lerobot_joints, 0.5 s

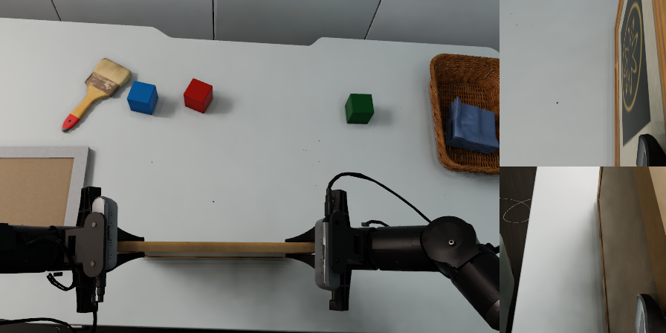R joints 15 60 -29 56 50 -111, 162 -105 213, 14 74 -66, 98 -2 19, 14. L joints -7 58 -26 -55 56 113, 159 134 214, 19 -69 -70, -98 -6 -20, 15. Camera 3 1 852, 42 -5 -91, 0 -100 6
{"right_j1.pos": 15.0, "right_j2.pos": 60.3, "right_j3.pos": -28.6, "right_j4.pos": 56.5, "right_j5.pos": 49.6, "right_j6.pos": -110.6, "right_grip.pos": 15, "left_j1.pos": -7.0, "left_j2.pos": 57.5, "left_j3.pos": -25.7, "left_j4.pos": -54.9, "left_j5.pos": 56.2, "left_j6.pos": 113.5, "left_grip.pos": 15}

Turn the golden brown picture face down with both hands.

{"right_j1.pos": 14.9, "right_j2.pos": 60.1, "right_j3.pos": -28.2, "right_j4.pos": 58.0, "right_j5.pos": 47.8, "right_j6.pos": -108.5, "right_grip.pos": 0, "left_j1.pos": -6.6, "left_j2.pos": 57.3, "left_j3.pos": -25.3, "left_j4.pos": -56.0, "left_j5.pos": 55.1, "left_j6.pos": 110.3, "left_grip.pos": 0}
